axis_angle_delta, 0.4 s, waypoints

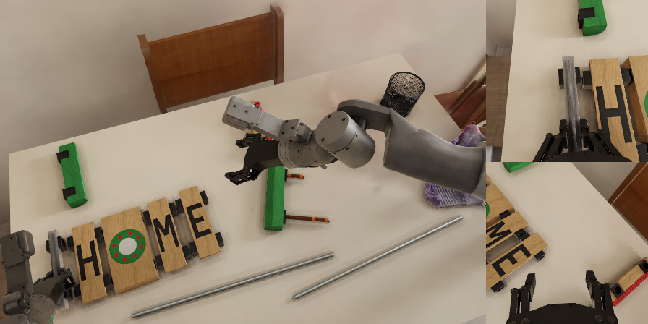R 502 -100 177, 51 51 -69, 79 -59 15, 66. L 441 305 47, 67 2 -75, 2 -100 0, 17. Camera 121 20 811, 50 -18 -85, -33 -94 0

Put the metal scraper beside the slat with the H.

right position: 0.0 0.0 0.0; rotation: 0.60 -0.11 -0.79 0.1; gripper: 6.6
left position: 0.1 -0.1 -1.4; rotation: -0.24 -0.96 -0.13 0.2; gripper: 0.0
